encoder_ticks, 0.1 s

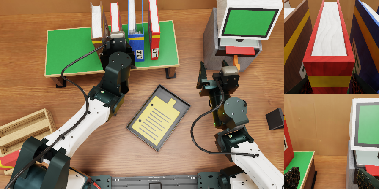R joints 16 60 17 42 13 0, 344 -193 253, 100 5 -1, 5 -100 1, 66. L joints -29 89 52 18 -30 -9, 440 103 248, 96 4 -27, 4 -100 0, 42. Camera 16 22 931, 34 1 -94, -3 -100 -2
2231,2735,2244,2531,2194,2043,66,1718,3062,2645,2255,1707,1941,42

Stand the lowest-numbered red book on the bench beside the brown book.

2231,2735,2244,2531,2194,2043,66,1682,2995,2603,2232,1650,1924,42
